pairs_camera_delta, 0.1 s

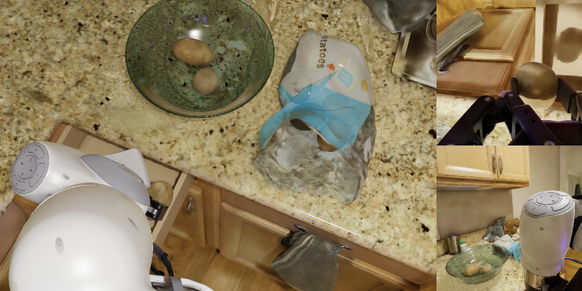R -128 108 1004, 33 24 91, -84 -36 40, 49. Camera 1010, 0 -39 -92

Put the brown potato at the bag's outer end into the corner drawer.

position x=-52 y=+1 z=+75 rotation rx=-0.2 ry=-4.8 rz=-1.8 grip=-10
